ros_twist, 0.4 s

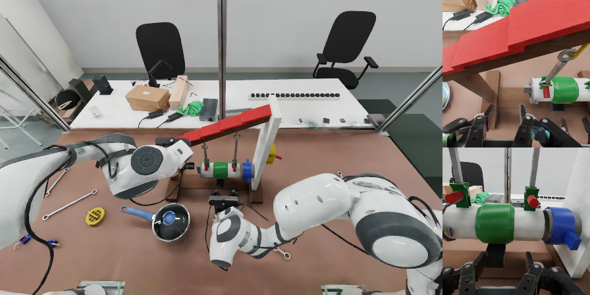R 454 -17 127, 94 -6 -32, -5 -100 4, 61. L 473 175 301, 51 0 -86, -2 -100 -1, 41. Camera 69 1 930, 63 0 -78, 0 -100 0

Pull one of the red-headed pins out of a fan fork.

right_twist: {linear: {x: 0.038, y: 0.004, z: -0.017}, angular: {x: 0.00, y: -0.02, z: 0.01}}
right_gripper: {position: 0.062}
left_twist: {linear: {x: 0.007, y: -0.100, z: -0.056}, angular: {x: 0.00, y: -0.15, z: -0.01}}
left_gripper: {position: 0.036}
